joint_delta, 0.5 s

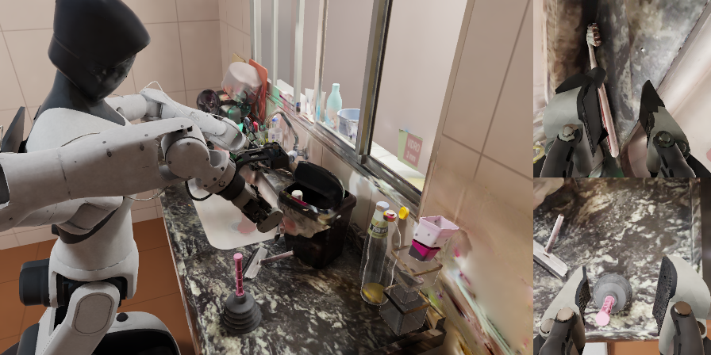R joints -44 44 70 -126 41 14 46, 369 -400 457, 67 0 -75, 0 -100 0, 51. L joints 9 -40 -3 -93 57 -7 -50, 593 255 198, 71 1 -70, -66 -32 -67, 24. Camera 146 -1028 932, 28 82 -50, 95 -32 0

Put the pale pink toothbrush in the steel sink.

R500500500500500500500501 L571503473568588596618499
